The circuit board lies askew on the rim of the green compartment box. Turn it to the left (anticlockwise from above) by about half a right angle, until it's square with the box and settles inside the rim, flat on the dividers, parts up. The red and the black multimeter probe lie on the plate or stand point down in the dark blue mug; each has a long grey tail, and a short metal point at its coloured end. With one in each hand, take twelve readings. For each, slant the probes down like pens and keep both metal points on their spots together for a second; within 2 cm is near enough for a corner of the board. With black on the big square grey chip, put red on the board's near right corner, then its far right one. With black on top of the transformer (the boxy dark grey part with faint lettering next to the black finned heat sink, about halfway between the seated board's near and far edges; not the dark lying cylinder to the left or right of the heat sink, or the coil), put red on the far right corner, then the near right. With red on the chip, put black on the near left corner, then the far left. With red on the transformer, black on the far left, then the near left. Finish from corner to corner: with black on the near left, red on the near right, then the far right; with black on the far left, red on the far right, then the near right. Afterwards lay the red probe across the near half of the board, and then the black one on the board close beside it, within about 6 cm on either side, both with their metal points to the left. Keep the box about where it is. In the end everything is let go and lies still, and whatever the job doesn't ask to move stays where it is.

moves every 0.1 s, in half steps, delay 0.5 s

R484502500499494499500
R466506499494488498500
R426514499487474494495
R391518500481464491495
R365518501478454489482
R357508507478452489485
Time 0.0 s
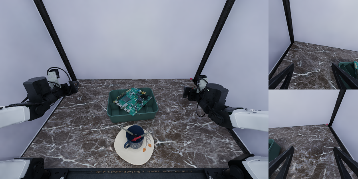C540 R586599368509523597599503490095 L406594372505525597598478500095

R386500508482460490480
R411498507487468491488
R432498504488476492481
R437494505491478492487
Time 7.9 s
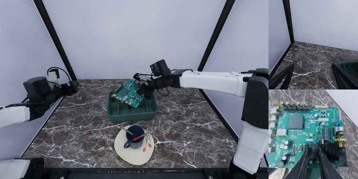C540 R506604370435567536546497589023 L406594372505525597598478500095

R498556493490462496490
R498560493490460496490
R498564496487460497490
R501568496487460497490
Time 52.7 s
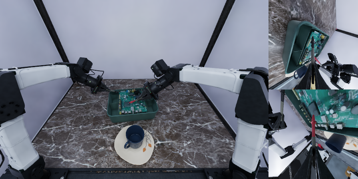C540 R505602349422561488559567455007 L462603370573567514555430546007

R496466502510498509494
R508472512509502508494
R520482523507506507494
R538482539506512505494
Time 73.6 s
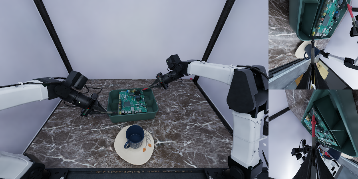C540 R524604377420559510545569444007 L463603328573569500564433538007

R500496497 L501486499505502497493
L503486500505502497493
L503486500504502496493
L502482510507500495493
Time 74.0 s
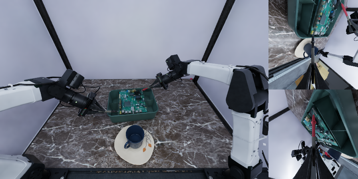C540 R524604378420560509545569444007 L462600327574567502562430536007

L501480517507498495493
L503468548508496494493
L503456578511490494493
L506452620511486494493
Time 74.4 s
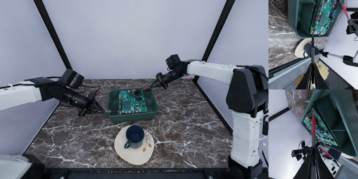C540 R524604378420560509545569444007 L462600327574567503562430535007

L507464640508486494493
L506482650505486497493
L505492651504486498493
L507502634503490497493
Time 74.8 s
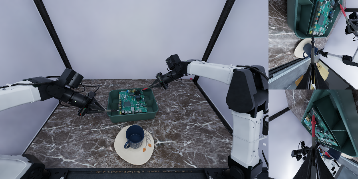C540 R524604378420560509545569444007 L462597330575566506561428535007

L506512620503492497493
L502526585499494499493
L502532561496498499493
L504530538496500499493
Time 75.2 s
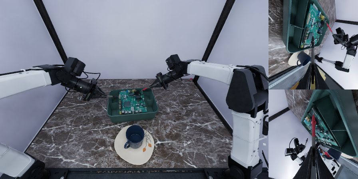C540 R524604378420560509545569444007 L463594352574565514557427538007

L505524531497500500493
L501520520497500500493
L497516516499498499493
L492514515499498499493
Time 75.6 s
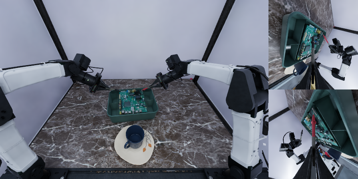C540 R524604378420560509545569444007 L463598366573566515556429542007

L490516515
L487520515496496499493
L488522513
L492522512
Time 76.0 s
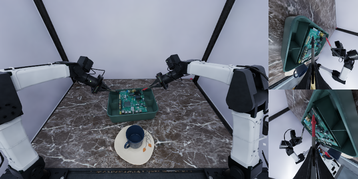C540 R524604378420560509545569444007 L464602367573568514556430544007

L495522509
L499520507
L502516507
L502516507
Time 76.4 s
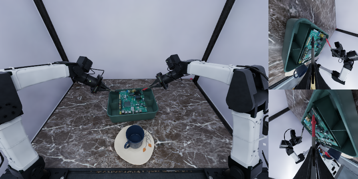C540 R524604378420560509545569444007 L462602368572568515556430545007

L501516508
L501516508
L499516507
L500512506
L499506504
L500506503
L499506501
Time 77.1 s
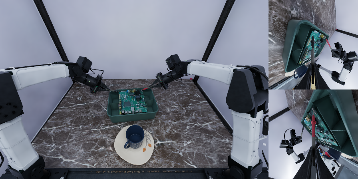C540 R524604378420560509545569444007 L462603369572568515556431546007

L499504501
L499504499
L499504499
L499504499
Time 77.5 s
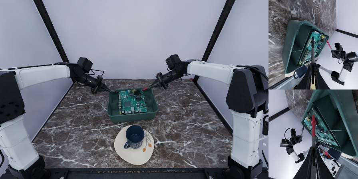C540 R524604378420560509545569444007 L462603370573567514555430546007

L499504499
L499504499
L499504499
L499504499
L499504499
hold
L499504499
R501476496506500502494 L499502499
R502452491510498504494 L500500500
R502454491510500504494
R501458493509498505494
R499464499510498506494
R496472502510496506494
R495474503510496506494
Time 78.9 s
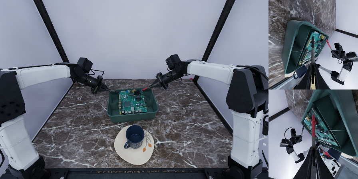C540 R525604377421560510545569443007 L462604370573567514555430546007

R495474503510496506494
R495474503510498506494
R495476503510498506494
R494478500509498505494
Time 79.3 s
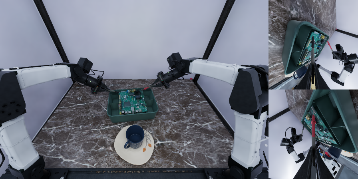C540 R526601376421561510546568443007 L462604370573567514555430546007

R496488496504496504494
R498490472
R500488446499494501494
R503480406499490501494
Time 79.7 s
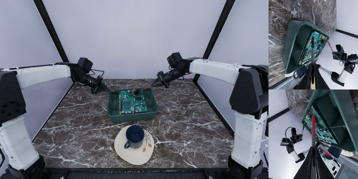C540 R526600376421560511545569444007 L462604370573567514555431547007

R505468382500488503494
R501476362500484503494
R501490354499482501494
R501510362494482500494
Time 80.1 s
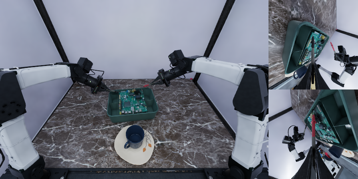C540 R526597374420559513544571446007 L462604370573567514555431547007

R502522374493482499494
R499534408491486498494
R497544431488488495494
R492552466486492495494
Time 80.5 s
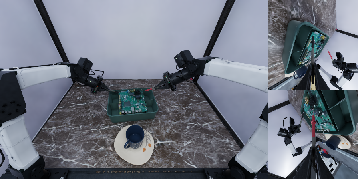C540 R528590354419558510547573449007 L462604370573567514555431547007

R491560489483494493494
R490560502483496493494
R489562506483496493494
R493562505483498493494
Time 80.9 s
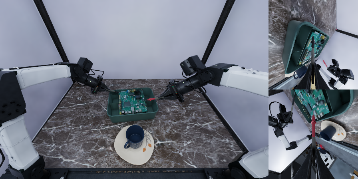C540 R529591337419559504550572452007 L462604370573567514555431547007

R499556501484498494494
R504552496484498494494
R505552491484498494494
R506552490484500494494
